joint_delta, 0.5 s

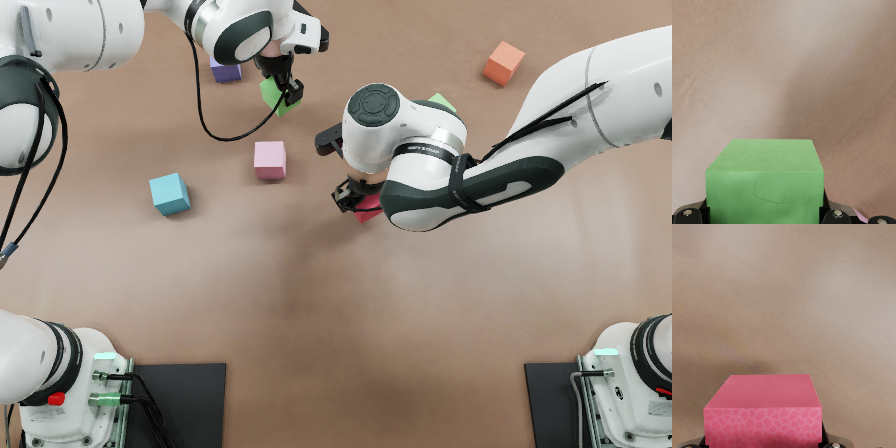R joints 30 23 29 -120 -21 140 44, 305 -30 85, 4 -1 -100, 49 -87 3, 59. L joints -21 34 -17 -100 17 132 3, 552 147 96, 3 2 -100, -77 -64 -4, 59. Camera -98 24 1029, 35 1 -94, -1 -100 -1

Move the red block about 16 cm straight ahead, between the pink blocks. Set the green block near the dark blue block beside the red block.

R446570530603491444189460 L537432477471455454538460
